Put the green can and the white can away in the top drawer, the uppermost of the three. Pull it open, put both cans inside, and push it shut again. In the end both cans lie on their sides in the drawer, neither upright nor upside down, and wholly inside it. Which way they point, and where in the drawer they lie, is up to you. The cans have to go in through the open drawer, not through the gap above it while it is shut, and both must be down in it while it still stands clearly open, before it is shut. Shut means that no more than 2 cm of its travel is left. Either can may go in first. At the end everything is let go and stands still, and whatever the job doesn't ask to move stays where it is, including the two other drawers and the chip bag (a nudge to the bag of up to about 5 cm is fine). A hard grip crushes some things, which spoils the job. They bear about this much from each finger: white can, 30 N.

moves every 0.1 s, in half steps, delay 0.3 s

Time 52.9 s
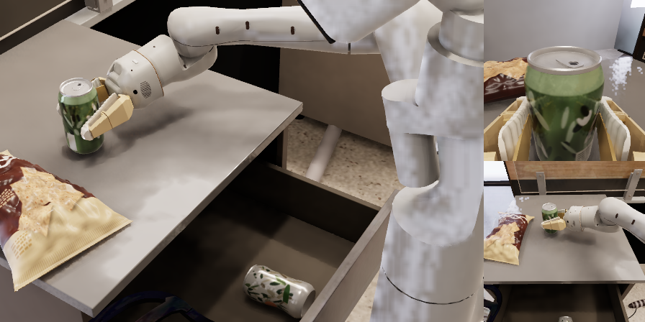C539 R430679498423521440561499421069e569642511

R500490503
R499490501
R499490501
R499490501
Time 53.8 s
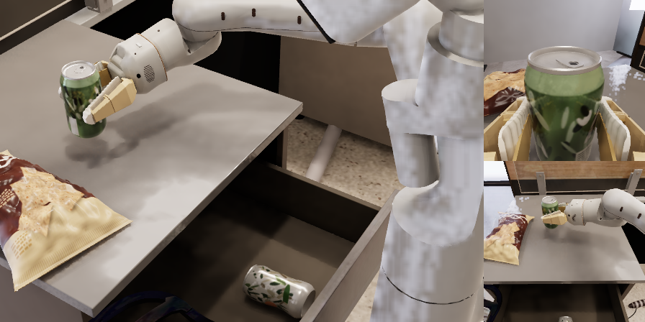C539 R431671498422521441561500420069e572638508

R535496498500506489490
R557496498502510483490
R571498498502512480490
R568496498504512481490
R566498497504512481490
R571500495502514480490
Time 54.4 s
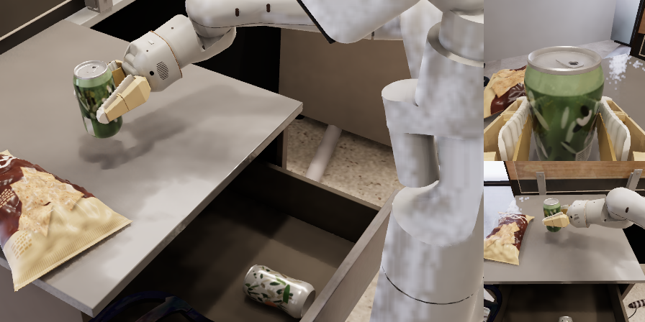C539 R439671497422528445556493417069e578633502

R575500496504514479490
R547500500504508487490
R545500499502508489490
R561506497501512482490
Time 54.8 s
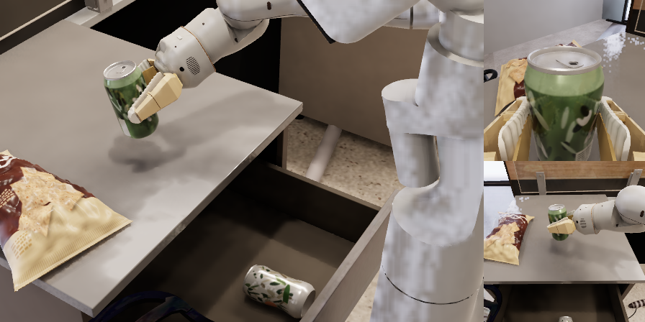C539 R453671496422540452546486413069e589625491

R575502499504514479490
R547500500502508489490
R544500500502508489490
R562506498501512482490
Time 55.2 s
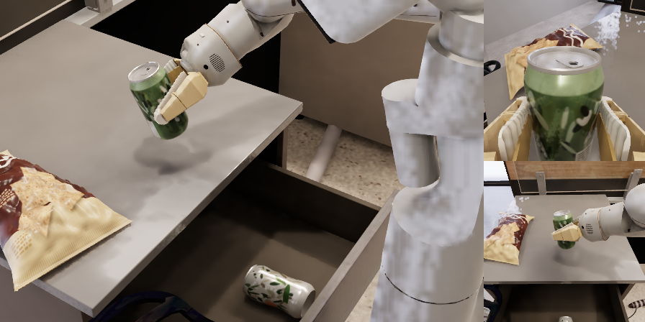C539 R465671495424549458538481409069e597621481

R575502499504514479490
R545500502504508487490
R544500500502508489490
R562506498501512482490
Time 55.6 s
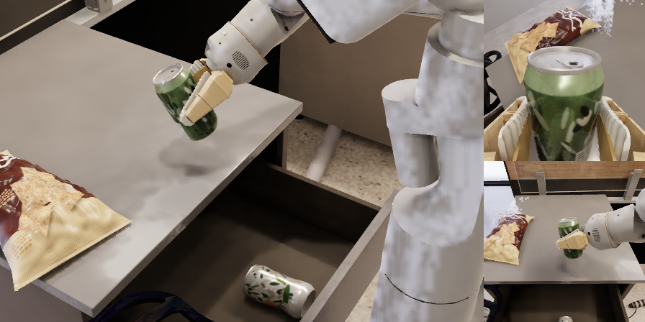C539 R476672494428559464529478407069e604618472

R575502499502514480490
R545500502502508489490
R545502502502508489490
R564506500501512482490
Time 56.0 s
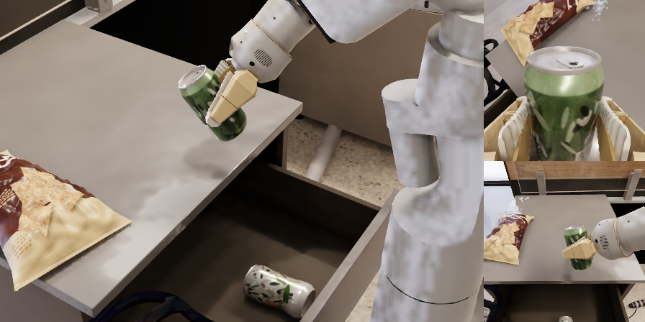C539 R488672493433567469519476405069e609616463

R575502499502514477490
R545500502501510487490
R544502500502510489490
R564508500501512482490
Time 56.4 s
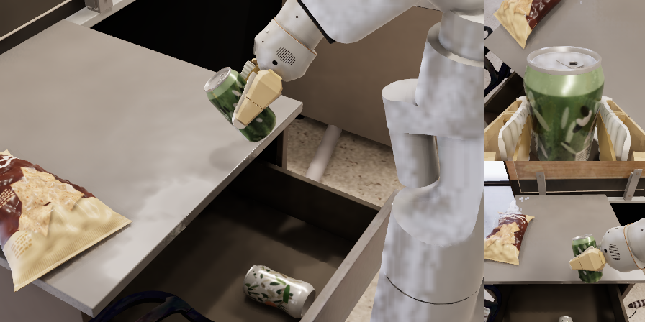C539 R500672493439575474510475404069e614616455

R574506501501514479490
R571514501502516477490
R571522498502516474490
R555520497502512480490
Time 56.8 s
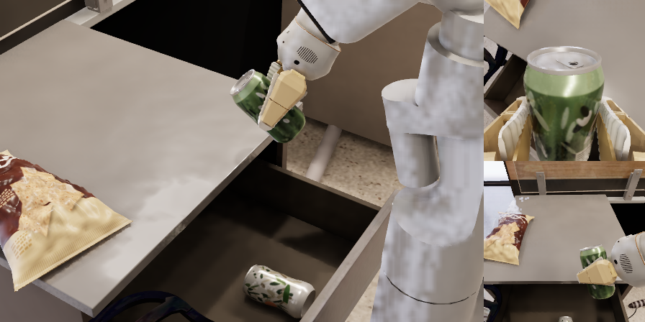C539 R511673492447582479499474403069e618616448

R545532499504514479490
R551548499502518472490
R535536498499510480490
R524544498500510483490
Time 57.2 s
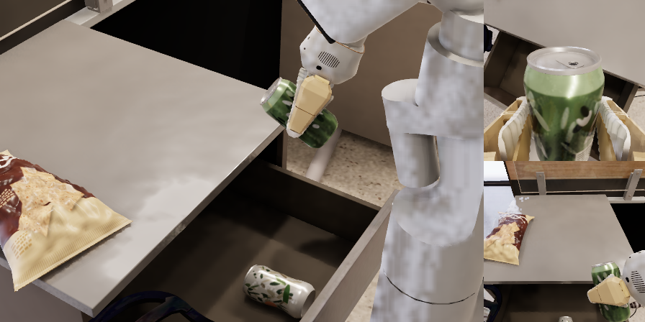C539 R524677491459590485484477404069e621616442

R525564499501514476490
R523558499501512479490
R514560500499510480490
R508572500499512477490
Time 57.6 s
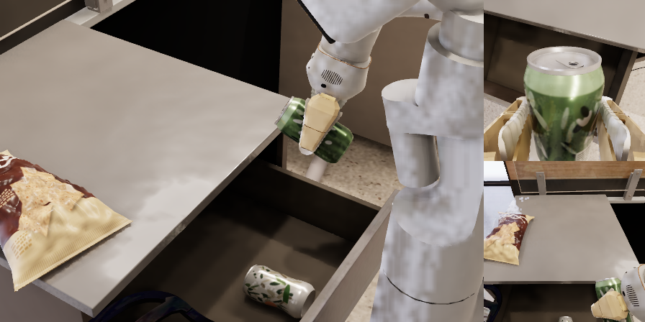C539 R530686490473596489471481406069e621616441

R506578500499512477490
R504578498499510477490
R504578498499510477490
R504578498499510477490
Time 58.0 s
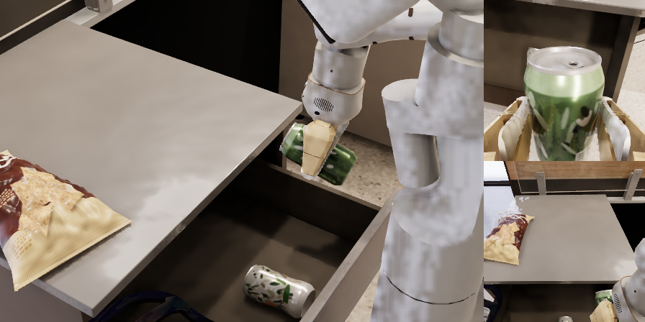C539 R533698490487599492459487410069e618616445

R503550500500506486490
R503550500498504487490
R504566501500508486490
R506580497498506484490
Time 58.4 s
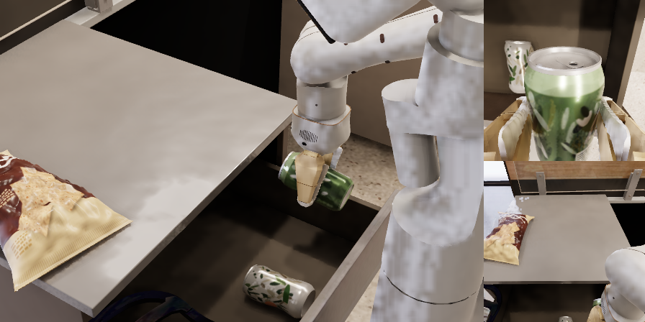C539 R534712490501600493450494413069e612616455

R504552498498502487490
R503552500498500493490
R501568501
R506578500
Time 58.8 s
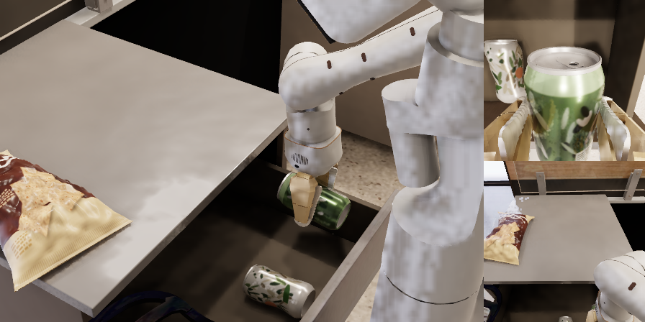C539 R534724489509599493445499416069e606616463

R506552500
R506546500
R503550500
R506550497
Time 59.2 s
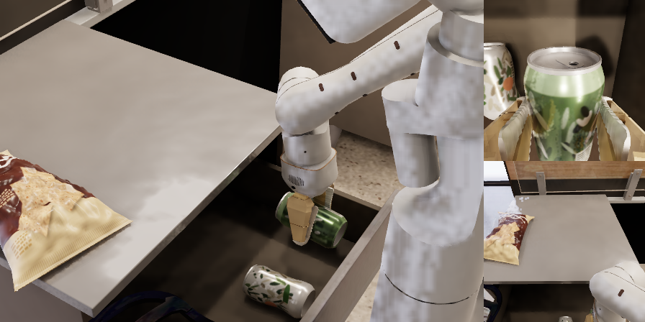C539 R534735490510599493445499417069e602618470

R504540498
R504532501
R504524501
R504522498
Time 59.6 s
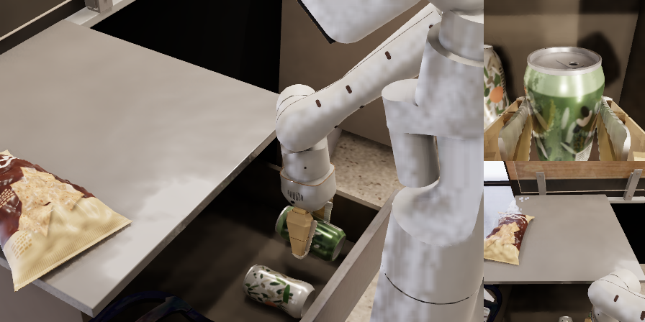C539 R534744489510599493445499417069e598619475

R503520500
R503518500
R504516501
R504516501
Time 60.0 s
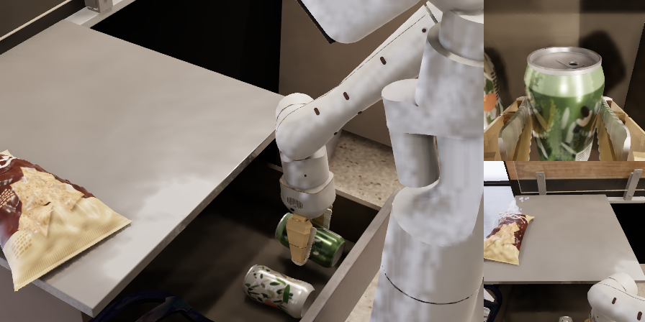C539 R534748489510599493445499417069e596620478

R503516500
R504516498
R506512500
R504508501
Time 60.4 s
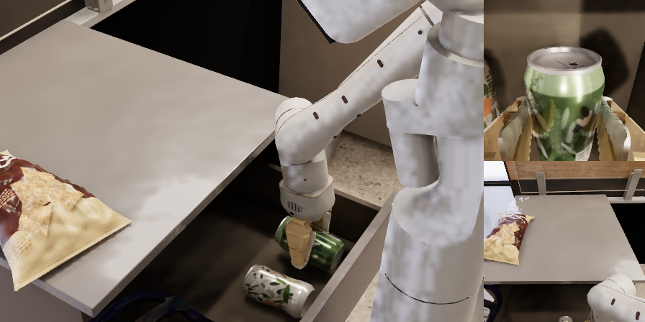C539 R534750490510599493445499417069e595620479

R503506500
R503506500
R504506501
R504506501
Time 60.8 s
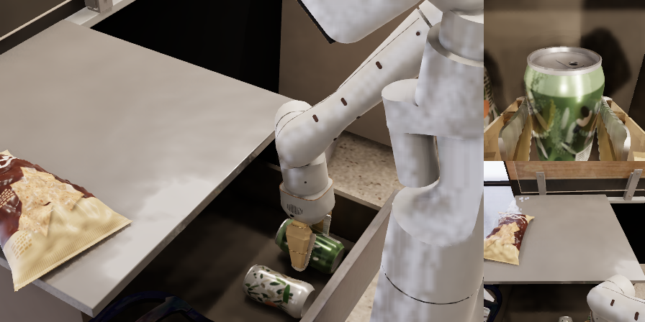C539 R534751489510599492445499417069e594620480

hold
hold
hold
R500504500
R500508500
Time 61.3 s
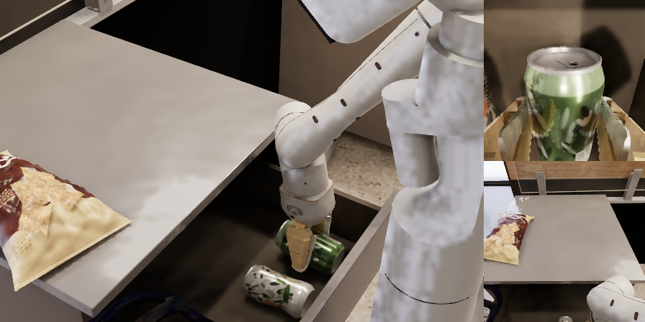C539 R535752489511599492445500416069e594621481

R500510500
R500508500
R500508500
R500510500
R501510499
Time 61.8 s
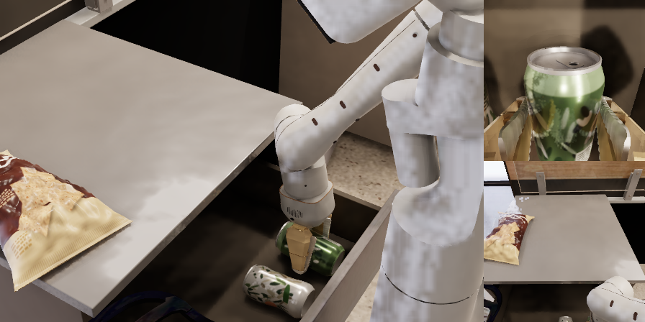C539 R535753490511599492445500416069e593621482

R500500500
R500500500
hold
hold
